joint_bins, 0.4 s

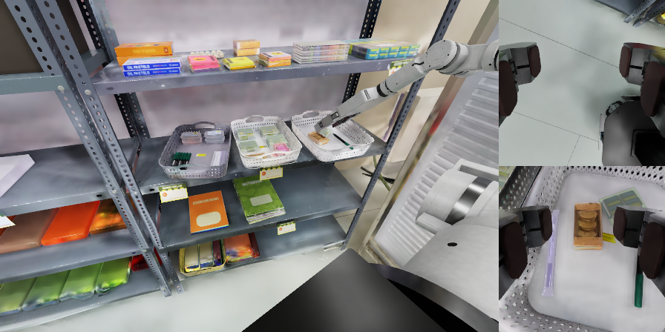R joints 82 24 76 79 -46 34 -21, 588 -777 100, 67 -5 -74, -11 -99 -3, 83. L joints 30 52 98 107 -58 -138 150, 451 435 -68, 28 -2 -96, 1 -100 3, 102. Torso joints 169. Base. Head -33 38. Camera 46 -33 545, 67 -42 -61, -54 -84 -1

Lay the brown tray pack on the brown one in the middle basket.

105 124 140 122 134 119 120 208 128 128 128 128 128 128 128 255 128 128 128 128 128 128
